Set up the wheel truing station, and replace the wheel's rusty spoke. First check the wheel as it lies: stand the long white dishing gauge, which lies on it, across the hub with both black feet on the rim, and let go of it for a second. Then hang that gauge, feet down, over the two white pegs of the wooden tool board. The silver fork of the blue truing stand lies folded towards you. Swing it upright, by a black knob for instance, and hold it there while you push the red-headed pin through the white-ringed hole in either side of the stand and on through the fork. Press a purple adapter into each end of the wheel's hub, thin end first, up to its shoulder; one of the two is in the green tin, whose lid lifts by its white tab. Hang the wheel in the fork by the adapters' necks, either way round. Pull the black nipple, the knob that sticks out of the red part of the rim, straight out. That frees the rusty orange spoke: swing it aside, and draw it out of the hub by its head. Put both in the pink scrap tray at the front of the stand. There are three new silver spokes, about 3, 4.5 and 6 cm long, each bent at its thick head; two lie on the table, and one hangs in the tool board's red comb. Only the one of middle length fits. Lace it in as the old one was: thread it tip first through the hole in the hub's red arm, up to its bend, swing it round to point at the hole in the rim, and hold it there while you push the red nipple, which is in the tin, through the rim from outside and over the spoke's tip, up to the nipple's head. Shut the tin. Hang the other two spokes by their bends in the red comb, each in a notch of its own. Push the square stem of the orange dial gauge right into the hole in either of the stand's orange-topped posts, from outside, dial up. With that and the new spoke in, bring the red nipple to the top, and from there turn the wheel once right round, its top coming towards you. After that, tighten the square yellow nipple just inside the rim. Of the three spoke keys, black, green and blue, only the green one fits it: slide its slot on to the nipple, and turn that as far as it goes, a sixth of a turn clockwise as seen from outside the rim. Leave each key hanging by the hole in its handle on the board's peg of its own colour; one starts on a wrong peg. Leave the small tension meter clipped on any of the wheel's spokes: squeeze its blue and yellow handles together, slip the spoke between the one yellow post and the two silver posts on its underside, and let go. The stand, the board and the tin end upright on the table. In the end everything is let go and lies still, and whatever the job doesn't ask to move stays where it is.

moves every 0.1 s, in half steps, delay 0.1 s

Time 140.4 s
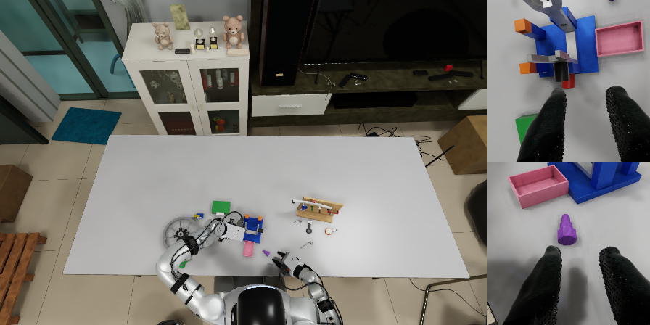C561 R537783295433547557565499576028e578745226 L496759311547588512474527407028e444704276

R557430539505528505500 L533504452498508528500
R541452526502520502500 L521504472500504520500
R544456524502522500500 L519508478500502518500
R551452528502526500500 L526510477502504521500
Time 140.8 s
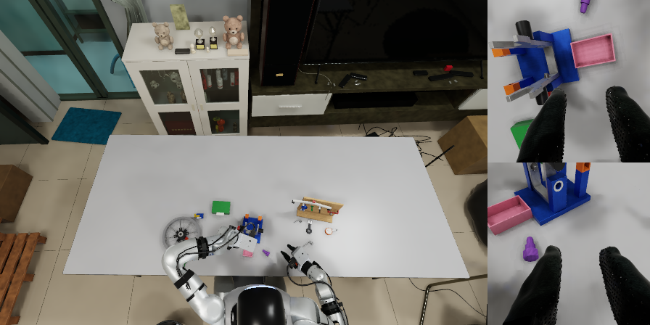C561 R545772301441544568575499566028e580742225 L502758304534594509465521409028e451700281

R562444534503530503500 L538510469503510525500
R545458526502520502500 L520508482502504519500
R549462527503522503500 L522512482502504519500
R557458531504526501500 L529514482501504523500
